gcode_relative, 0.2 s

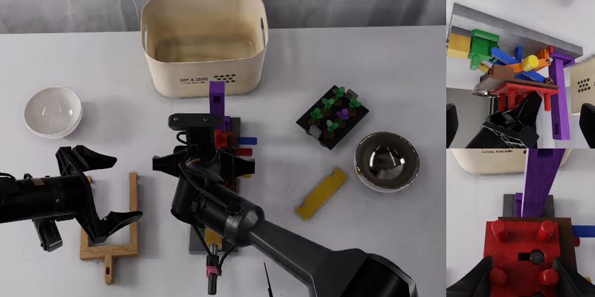R 408 11 139, 65 -5 -76, -7 -100 1, 49. L 329 151 176, 33 -70 -63, 90 43 0, 99. Camera -3 -4 968, 45 -1 -89, -3 -100 0

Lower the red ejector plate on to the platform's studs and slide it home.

T1 G91 G1 X-0.4 Y-0.3 Z-1.2 A0.0 B0.0 C0.0 S43.5
T2 G91 G1 X0.0 Y0.0 Z0.0 A0.0 B0.0 C0.0 S99.6
